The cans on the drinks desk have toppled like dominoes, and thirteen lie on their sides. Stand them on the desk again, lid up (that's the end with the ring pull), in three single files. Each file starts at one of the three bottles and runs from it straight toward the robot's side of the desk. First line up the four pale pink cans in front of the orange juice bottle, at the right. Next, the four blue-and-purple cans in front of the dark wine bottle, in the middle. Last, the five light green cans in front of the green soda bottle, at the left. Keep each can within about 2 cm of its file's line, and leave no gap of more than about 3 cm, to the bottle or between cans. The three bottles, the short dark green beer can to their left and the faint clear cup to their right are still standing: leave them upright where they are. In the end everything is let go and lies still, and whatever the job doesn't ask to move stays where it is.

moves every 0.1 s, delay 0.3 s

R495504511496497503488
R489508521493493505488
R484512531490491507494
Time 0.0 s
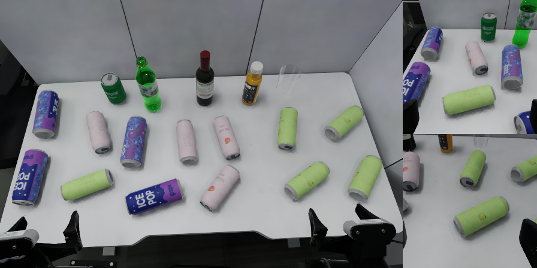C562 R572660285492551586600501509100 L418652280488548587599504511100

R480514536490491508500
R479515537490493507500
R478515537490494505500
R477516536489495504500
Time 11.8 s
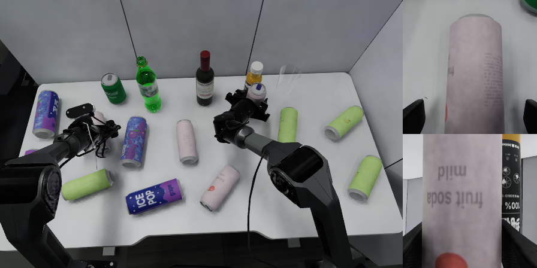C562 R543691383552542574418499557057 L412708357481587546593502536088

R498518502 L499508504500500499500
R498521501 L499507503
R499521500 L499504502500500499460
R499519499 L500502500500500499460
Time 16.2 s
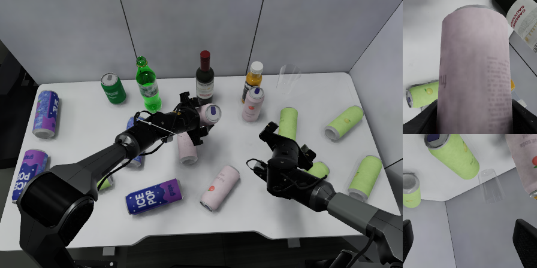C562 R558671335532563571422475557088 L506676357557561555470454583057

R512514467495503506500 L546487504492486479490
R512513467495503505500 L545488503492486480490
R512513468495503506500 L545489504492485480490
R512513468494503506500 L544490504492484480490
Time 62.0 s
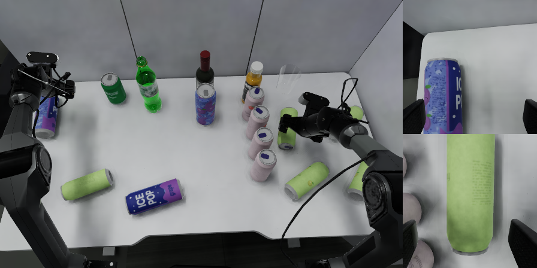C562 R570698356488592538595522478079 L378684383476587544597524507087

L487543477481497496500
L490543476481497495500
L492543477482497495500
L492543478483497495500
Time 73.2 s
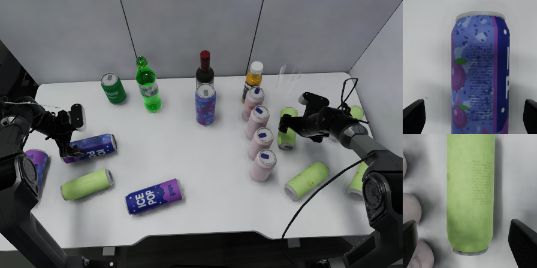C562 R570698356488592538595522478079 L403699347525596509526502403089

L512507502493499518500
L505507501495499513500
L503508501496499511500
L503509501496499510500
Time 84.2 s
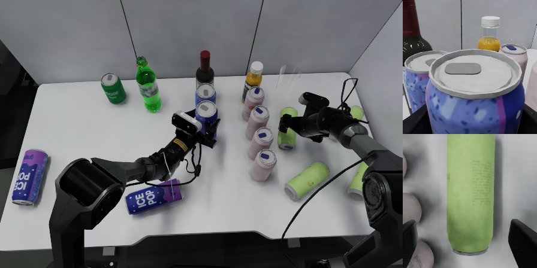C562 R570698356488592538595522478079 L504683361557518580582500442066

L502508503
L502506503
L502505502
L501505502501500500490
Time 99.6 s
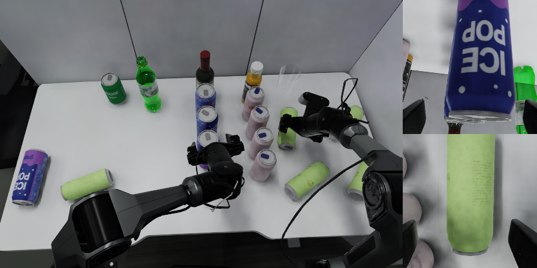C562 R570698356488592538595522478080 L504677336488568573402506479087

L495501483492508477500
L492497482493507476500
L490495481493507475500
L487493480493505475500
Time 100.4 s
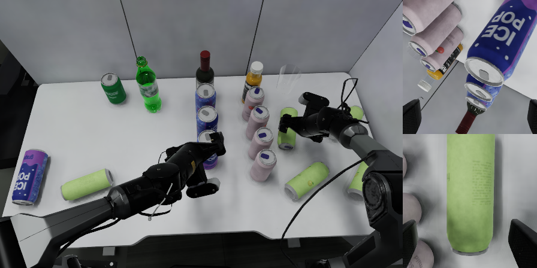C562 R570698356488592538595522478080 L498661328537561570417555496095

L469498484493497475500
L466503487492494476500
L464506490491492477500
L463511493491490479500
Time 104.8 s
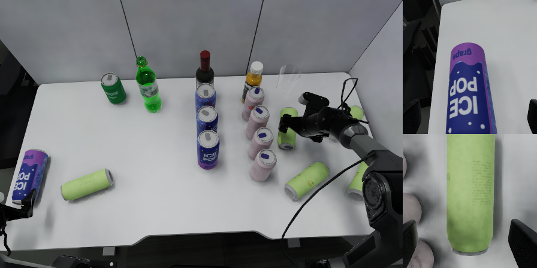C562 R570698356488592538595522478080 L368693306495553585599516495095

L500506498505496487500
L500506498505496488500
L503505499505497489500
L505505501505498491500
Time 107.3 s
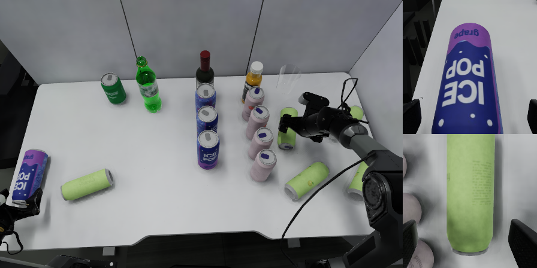C562 R570698356488592538595522478080 L366706310500549587600498501095

L496509506498501503500
L496506504499501502460
L496504503499501502460
L497502502499501502468
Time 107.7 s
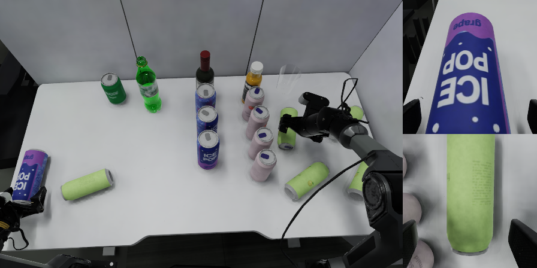C562 R570698356488592538595522478080 L366711312500550587600498501095

L498501502499502502486
L498501502499502502485
L498501502499501502485
L498501501
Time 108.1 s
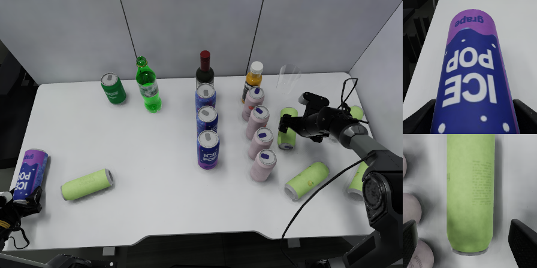C562 R570698356488592538595522478080 L365711313500550587600498502065

hold
L499495501
L499488501500501502490
L499477501
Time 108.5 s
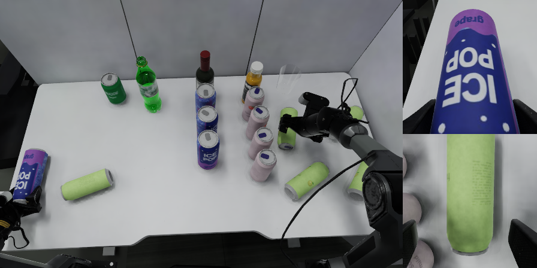C562 R570698356488592538595522478080 L365711313500550587600499501065

L499466501501500501490
L503461504502500507490
L508457508503501513490
L518456513504504519490
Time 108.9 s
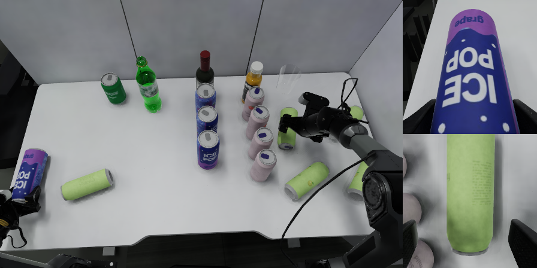C562 R570698356488592538595522478080 L365710313500553585600500500065

L526457517503506522490
L532459519504508523490
L534461519504509523490
L535463519504510522490
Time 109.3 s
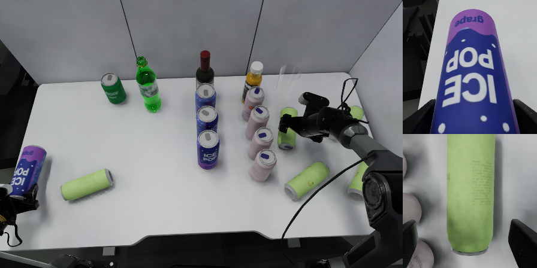C562 R570698356488592538595522478080 L369701314494558581599517496065

L536465518504511521490
L537467517505512520490
L538469517505512520490
L540471516505513519490
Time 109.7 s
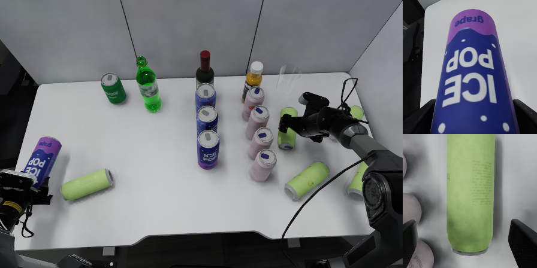C562 R570698356488592538595522478080 L380694318490559580590540482065

L541472515505514518490
L541474514505515517490
L542475513505516517490
L542476511505517516490
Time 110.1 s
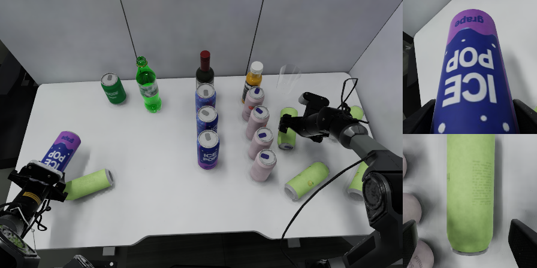C562 R570698356488592538595522478080 L392691321490560579577555468065

L542477510505517515490
L542478508504517514490
L542478507504517514490
L542478505504518513490
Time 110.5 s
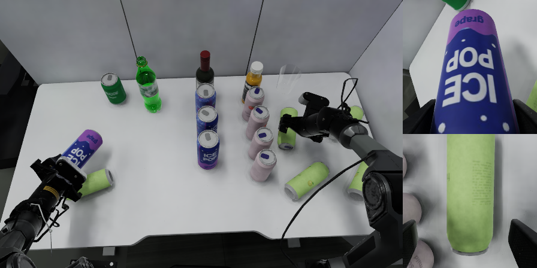C562 R570698356488592538595522478080 L407688323495562578553568450065

L541478505504518513490
L541477504504519512490
L541475504505519512490
L542473504505519511490
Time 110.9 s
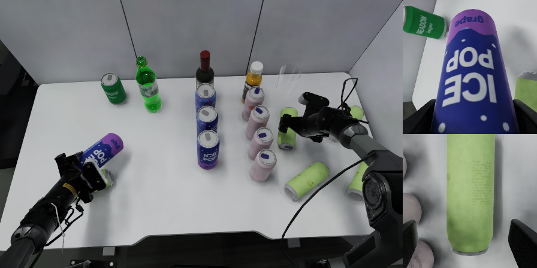C562 R570698356488592538595522478080 L418687323500565576532572438065

L543473503505520510490
L543472502504520510490
L543472500503521510490
L543471499502521509490
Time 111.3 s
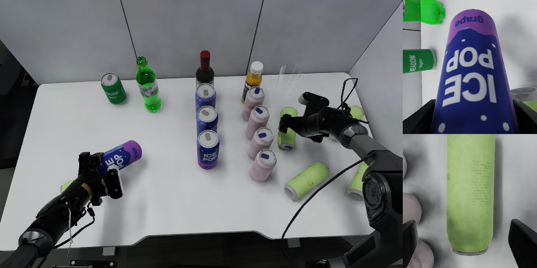C562 R570698356488592538595522478080 L432686321506569572502572431065

L544472497501521508490
L545472497502520507490
L545471498503520508490
L546472499502520508490
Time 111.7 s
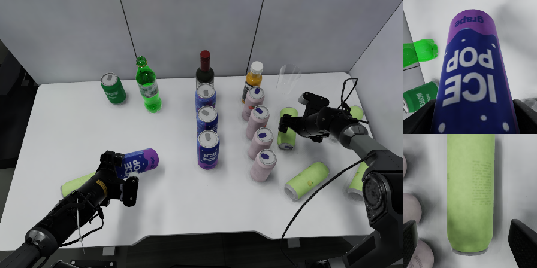C562 R570698356488592538595522478080 L444683319512575565474566430065

L547474499502520509490
L547476499501520509490
L548478498501520509490
L548479498501519509490
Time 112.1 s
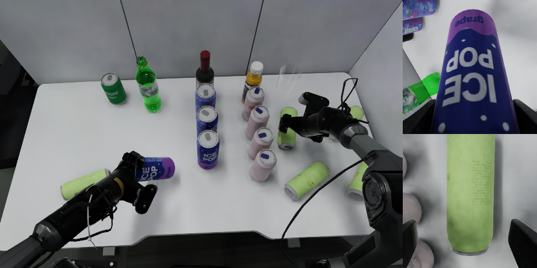C562 R570698356488592538595522478080 L457679316516579559448557437065

L549480498501518509490
L548482499501518510490
L548483500501517510490
L547485500502517511490
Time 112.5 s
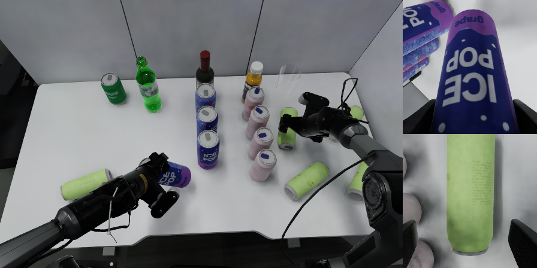C562 R570698356488592538595522478080 L471677314515584552427545448065

L547487501503516512490
L546489502503516513490
L543490504504515514490
L529489506505511509490
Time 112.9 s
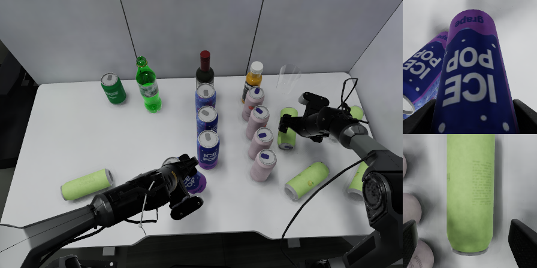C562 R570698356488592538595522478080 L486676313511588546412530463065

L524490507506510510490
L520491509506509511490
L518490509506508510490
L512492511506507510490
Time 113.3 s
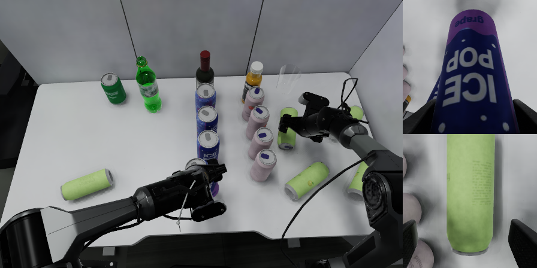C562 R570698356488592538595522478080 L497678313504589545404516476065

L507492513506506509490
L504492513506505508490
L502492512505503504490
L502492511505502501490
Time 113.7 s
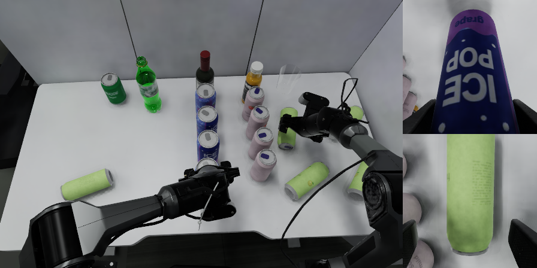C562 R570698356488592538595522478080 L502680314495589546401503485065

L501492510504501499490
L501492511504501498490
L501493512504501497490
L501492511504500497490
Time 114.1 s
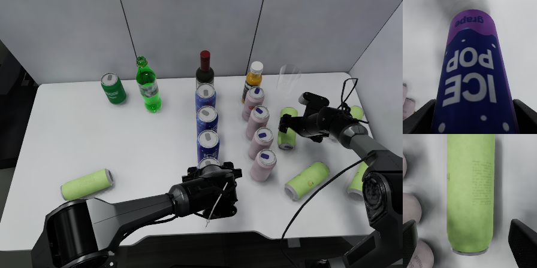C562 R570698356488592538595522478080 L502683315491588547401497487065

L501491510504500497490
L500489509504500498490
L500488509504500498490
L500488509504500498490
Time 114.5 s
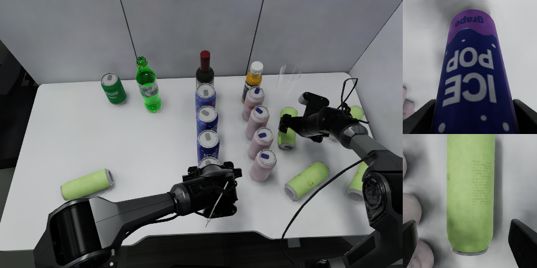C562 R570698356488592538595522478080 L503684316491588547401497488065

L500488509504500497490
L500488507504500497490
L501489505503500497490
L500492503
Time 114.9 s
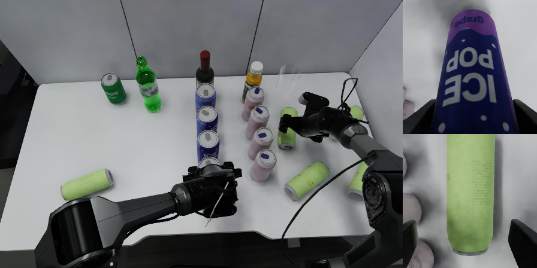C562 R570698356488592538595522478080 L502684317491588548401496488065

L500496501
hold
hold
hold
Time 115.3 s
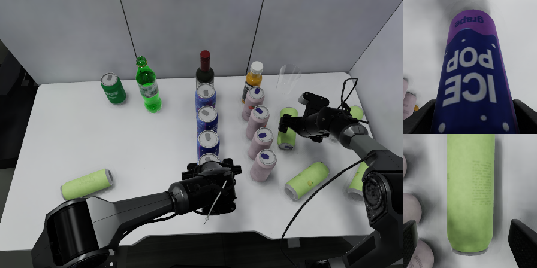C562 R570698356488592538595522478080 L502682318493586550401498488065

hold
L500506499
L500511498
L500515498
L500517498
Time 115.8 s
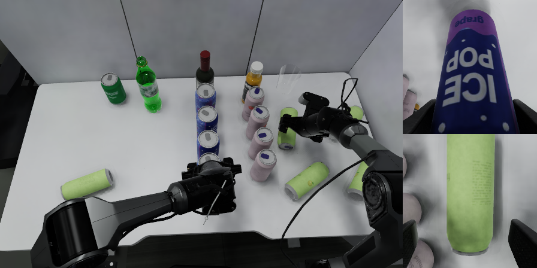C562 R570698356488592538595522478080 L503682318493586550401499488065

L501516498
L501515498
L501514498499501502490
L500512498
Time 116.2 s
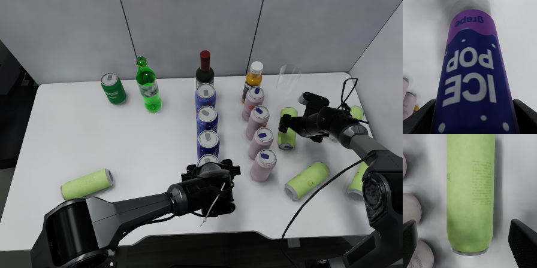C562 R570698356488592538595522478080 L502684318494586550401501487065

L500511498499501503490
L500511498
R500510502 L500510498499500502523
R499519505 L500508497499500502523
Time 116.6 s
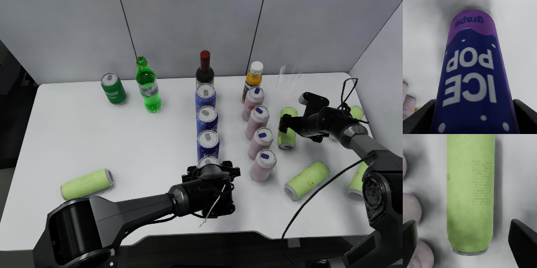C562 R570698356488592538595522478080 L503686318494586550401501488065

R499528507 L500504496499500502517
R498533507 L500502493498500502500
R498530505 L500496490497500502500
R498526503499501500500 L500491487497501502500
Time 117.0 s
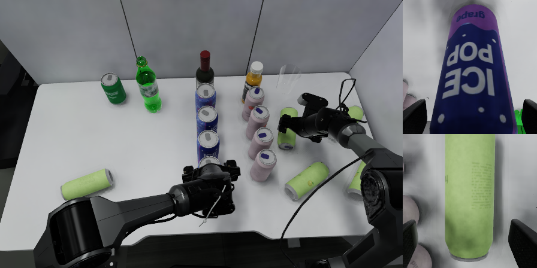C562 R570701357488592538595522478080 L503686319495585552401501488086

R498519502 L498487485497501503500
R499514501 L498488483496501503500
R498510500 L498490484496500503500
R498507500 L497497486496500504500
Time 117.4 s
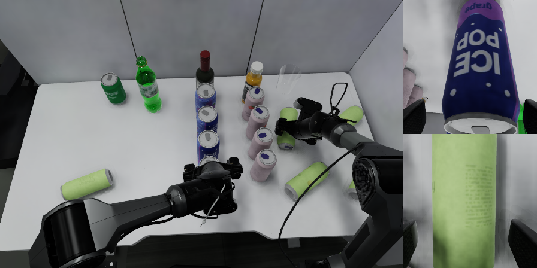C562 R570710359488592538595521478080 L504680319498584553401504489087

R498506500 L497500487494496500500
R498507500 L497503487493493497500
R498507499 L498505488493493496500
R498505499500499500462 L496506489492489493500
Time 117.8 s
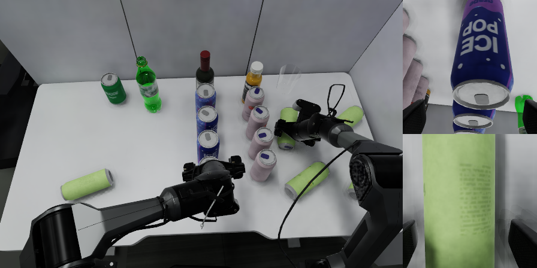C562 R570712360489592538595521477080 L505673317499584554401506489087

R498503499500499500462 L494507491491485490500
R498502499500499500476 L493508491490484489500
R499502498499500500485 L491510491490484490500
R499502498499500500485 L493512491491486492500
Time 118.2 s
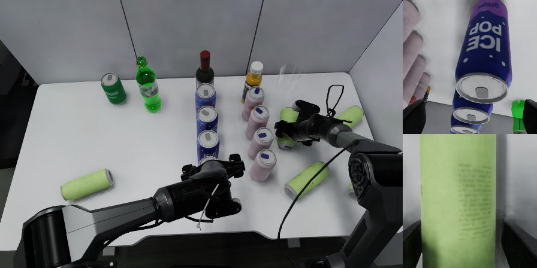C562 R570713360488592538595521477062 L505670315503585552403515482087

R499502498499500500485 L495515492492491496500
R499502498 L497516492494495499500
R499502498 L498517492494498501500
R499501498 L499517493495499502500
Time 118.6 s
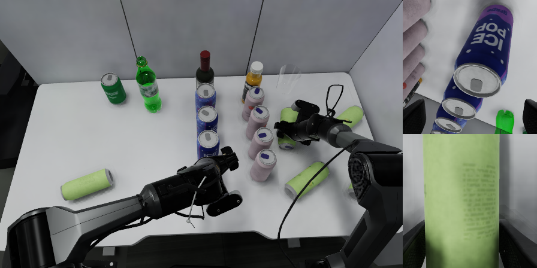C562 R570713360488592538595521477058 L502667314507587549410526465087

R499501499 L499517493495499503500
R499501499 L499517493495500503500
R499501499 L499515494496500503500
R499501499 L499513496497500502500
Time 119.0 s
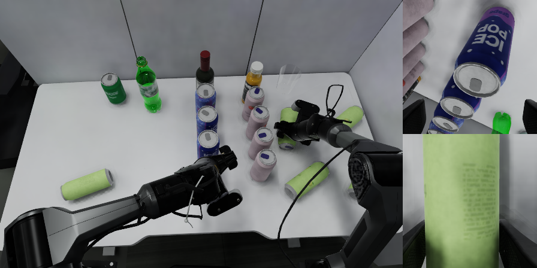C562 R570713360488592538595521477058 L502667314508587548411528463087

R499501499 L500508498
L501504500
hold
hold
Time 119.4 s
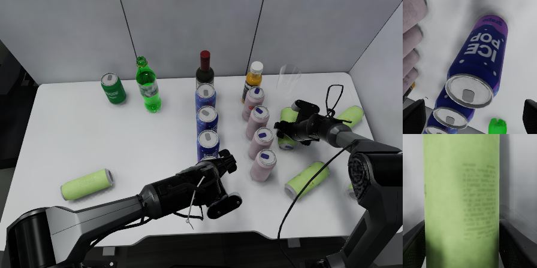C562 R570713360488592538595521477058 L502671312506589545411525462087

hold
R499496499 L496496500498494495500
R499491500501500500490 L492493499496487490500
R500482501 L488490498494482487500
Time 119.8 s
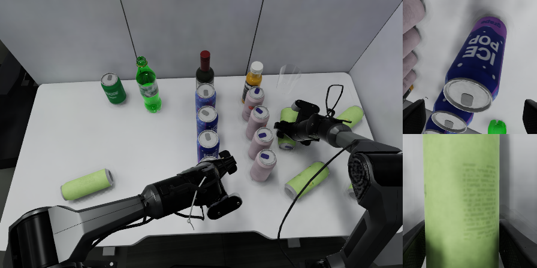C562 R570713360488592538595521477058 L502671312506589544411525462087

R500474502 L486487497494480485500
R501464503502501503490 L484487496494479485500
R503456507504502505490 L483487496494479485500
R504448511507505509490 L482487497493478486500
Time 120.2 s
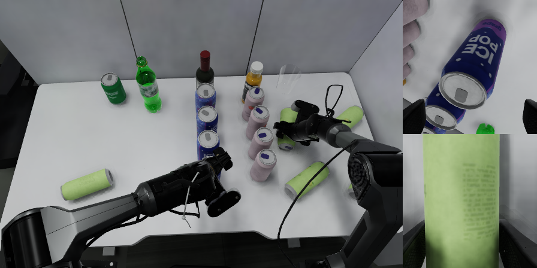C562 R569713358488593535595521477058 L499670312508591541421531447087

R505441515510507511490 L481488497493478486500
R505438516512508512490 L480489497493478487500
R504438516512508512490 L478490496493478487500
R502439515512508512490 L478490497493478488500
